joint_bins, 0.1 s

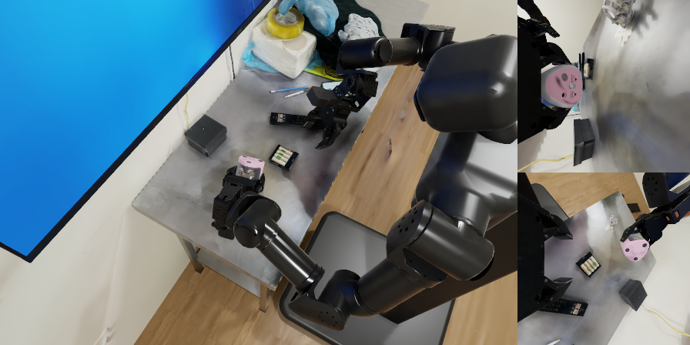R joints -35 -46 41 -128 -104 75 -44, 363 -77 123, 34 42 -84, 74 -67 -3, 79. L joints -12 20 -9 -99 171 -28 79, 475 111 87, 16 -85 -51, 98 20 -2, 77. Camera 174 574 1059, 25 -43 -87, -87 -50 0

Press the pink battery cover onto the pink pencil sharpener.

127 128 129 127 131 128 131 191 128 128 128 128 128 128 128 149
